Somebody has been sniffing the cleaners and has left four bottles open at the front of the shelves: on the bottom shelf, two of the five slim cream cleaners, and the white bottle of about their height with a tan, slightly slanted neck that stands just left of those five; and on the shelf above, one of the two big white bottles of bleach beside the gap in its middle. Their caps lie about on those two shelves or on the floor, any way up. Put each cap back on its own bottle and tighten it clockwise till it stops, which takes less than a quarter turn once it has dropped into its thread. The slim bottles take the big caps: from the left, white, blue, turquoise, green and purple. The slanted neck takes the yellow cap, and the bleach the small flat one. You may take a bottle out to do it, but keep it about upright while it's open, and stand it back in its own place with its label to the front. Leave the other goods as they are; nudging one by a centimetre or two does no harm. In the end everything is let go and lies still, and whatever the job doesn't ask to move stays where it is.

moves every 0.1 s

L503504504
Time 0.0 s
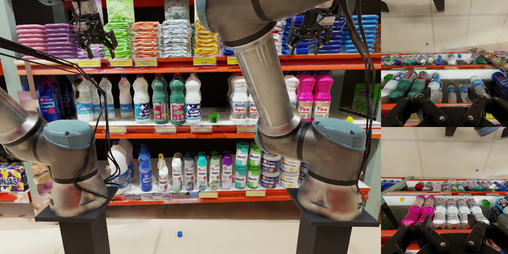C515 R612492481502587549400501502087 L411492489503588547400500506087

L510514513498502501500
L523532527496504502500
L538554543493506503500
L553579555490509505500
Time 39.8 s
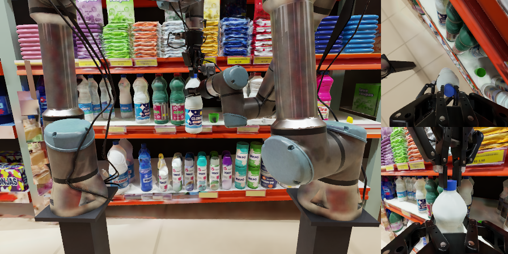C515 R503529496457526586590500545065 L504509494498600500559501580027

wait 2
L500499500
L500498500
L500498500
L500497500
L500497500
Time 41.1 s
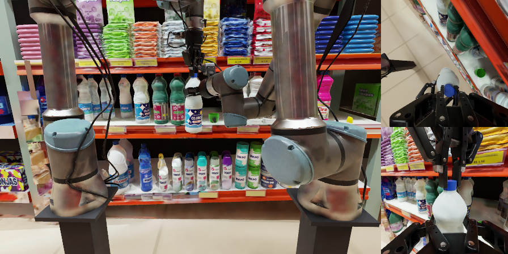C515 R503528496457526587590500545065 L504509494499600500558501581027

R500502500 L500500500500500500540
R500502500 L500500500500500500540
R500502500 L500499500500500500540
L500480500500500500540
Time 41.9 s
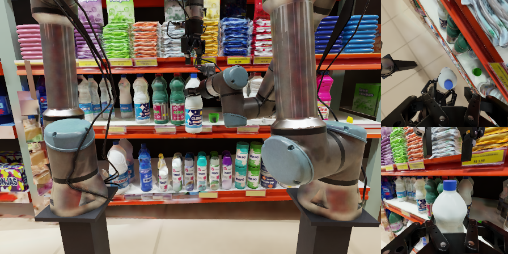C515 R503529496457526586590500544065 L504497494498600500558501581075

L500429500
L500448500
L500465500
L500481500
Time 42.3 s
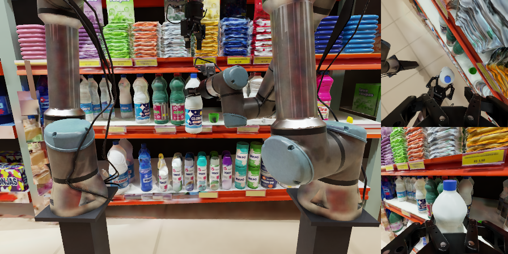C515 R503529496457526586590500545065 L504483494499600500558501581076

L501490500
L501496500
L501498500
hold
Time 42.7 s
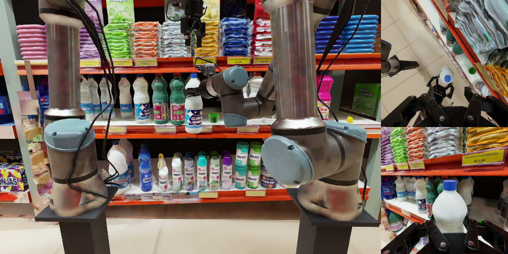C515 R503529496457526586590500545065 L504481494499600500558501581076

hold
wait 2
R499499508500503500490
R497498526500509499490
R493497542500515499490
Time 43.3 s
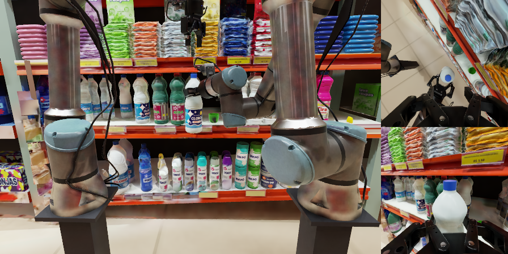C515 R503529498459526588591500542065 L504481494499600500558501581076

R492496545500517499490
R493497536500514500490
R495498523500509500490
R497499513500505500490
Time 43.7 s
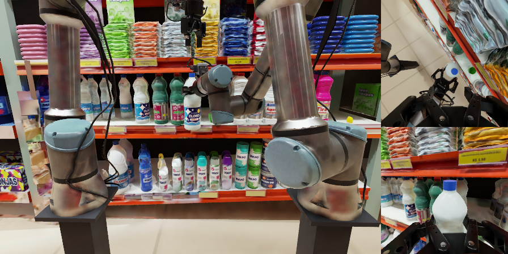C515 R502528507470527592595500531065 L505482494498600500558501581076

R498499506
R499500503
R499500502
hold
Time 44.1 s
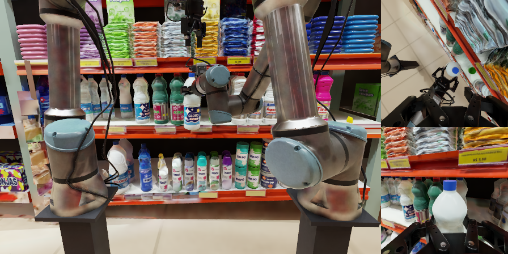C515 R501528508471527592595500530065 L505482494498600500558501581076

hold
R499500517
R499500554
R502500590
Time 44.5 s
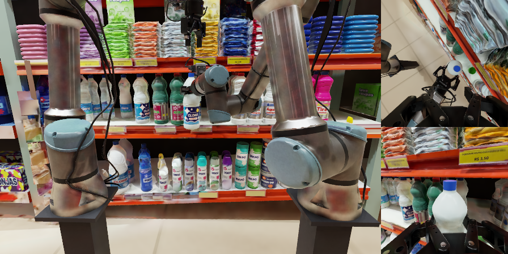C515 R501528513471527592595500530065 L505482494499600500558501581076

R506500600499500500490
R507500580
R506500554
R505500529
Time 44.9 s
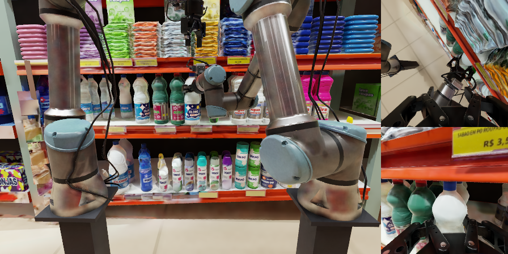C515 R502528533472527592596500530065 L504482494499600500558501581076

R503500514
R502500507
R501500503
hold
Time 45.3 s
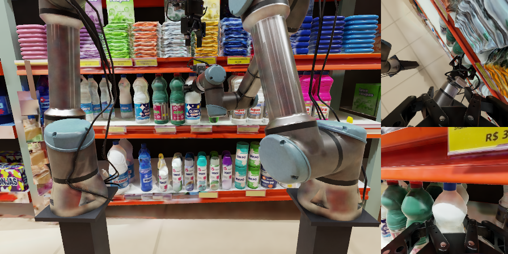C515 R502528535472527592596500530065 L504481494499600500558501581076

hold
hold
R500500499500500500514
R500501499500500500513
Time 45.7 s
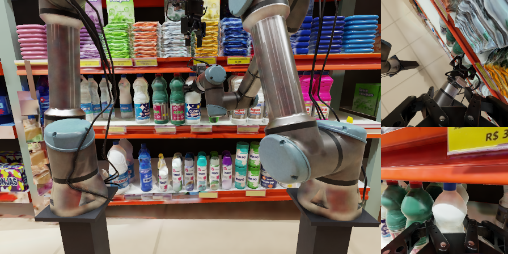C515 R502528536471527592595500530065 L504481494499600500558501581076

R500501499500500500513
R500501499500500500513
R500501499500500500511
R500502499
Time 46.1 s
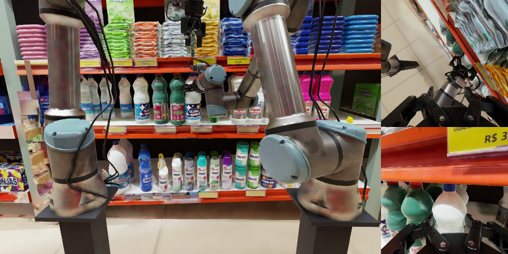C515 R503528535471527592595500530077 L504481494499600500558501581076

R500502499
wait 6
L498501501500499499500
L493506501499495496500
L486512502498490491500
L476519502497484485500
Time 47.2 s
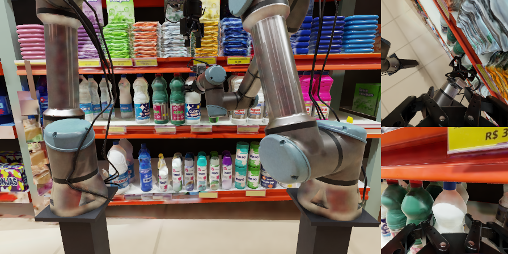C515 R503529535471528592595500530077 L503483495502600499556500583076

L467526501496478479500
L459532499495474474500
L453536495495472470500
L449539491495471469500
